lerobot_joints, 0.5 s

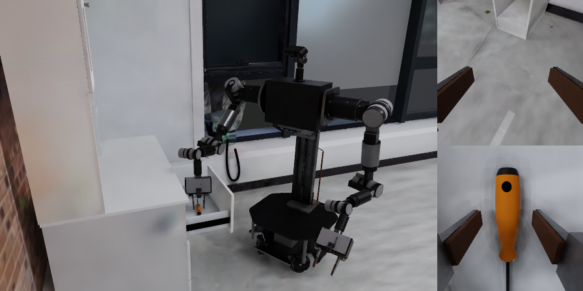R joints 140 -92 -101 -54 13 95 -36, 670 -236 -177, 12 12 -99, 74 -67 1, 49. L joints -81 -88 104 -101 15 46 -20, 637 466 -230, 75 0 -66, 0 -100 0, 74. Torso joints 492. Base. Head -28 39. Camera 1809 859 754, -72 -60 -34, -64 77 0
{"right_j1.pos": 139.7, "right_j2.pos": -92.2, "right_j3.pos": -100.8, "right_j4.pos": -54.1, "right_j5.pos": 12.6, "right_j6.pos": 95.4, "right_j7.pos": -36.5, "right_grip.pos": 67, "left_j1.pos": -81.3, "left_j2.pos": -87.8, "left_j3.pos": 104.1, "left_j4.pos": -101.3, "left_j5.pos": 15.2, "left_j6.pos": 45.8, "left_j7.pos": -20.2, "left_grip.pos": 100, "t1.pos": 491.8, "forward.pos": 0.0, "left.pos": 0.0, "turn_left.pos": 0.0, "pan.pos": -27.6, "tilt.pos": 38.9}

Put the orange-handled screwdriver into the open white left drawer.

{"right_j1.pos": 145.8, "right_j2.pos": -92.7, "right_j3.pos": -99.3, "right_j4.pos": -62.9, "right_j5.pos": 12.9, "right_j6.pos": 110.6, "right_j7.pos": -34.4, "right_grip.pos": 67, "left_j1.pos": -81.3, "left_j2.pos": -87.8, "left_j3.pos": 104.1, "left_j4.pos": -101.3, "left_j5.pos": 15.2, "left_j6.pos": 45.8, "left_j7.pos": -20.2, "left_grip.pos": 100, "t1.pos": 491.8, "forward.pos": 0.0, "left.pos": 0.0, "turn_left.pos": 0.0, "pan.pos": -27.6, "tilt.pos": 38.8}
